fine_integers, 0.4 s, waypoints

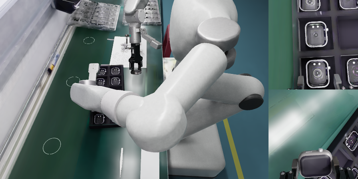R 244 -30 117, -8 52 -85, 52 75 41, 52. L 411 145 67, 7 -51 -86, -99 -15 0, 48. Camera 199 689 818, 5 -64 -77, -100 -8 0
24381,-2971,11696,-7310,-27298,-7412,5239,41090,14485,6671,20697,-17847,5651,4801

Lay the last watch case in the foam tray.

27372,-2743,15696,-5858,-26067,-11122,3766,40169,13411,10671,19379,-16517,6781,5850
